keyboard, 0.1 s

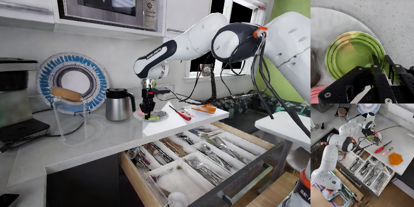R -31 342 813, 1 99 -16, -53 -13 -84, 15. Camera 378, 1 30 95, 100 -4 0

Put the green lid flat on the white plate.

> z12
